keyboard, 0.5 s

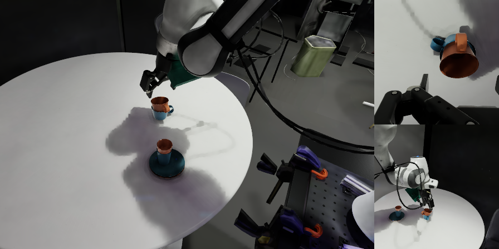R -42 420 597, -18 96 22, -78 -1 -62, 88. Camera 519, 7 68 73, 100 -10 0

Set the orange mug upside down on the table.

-
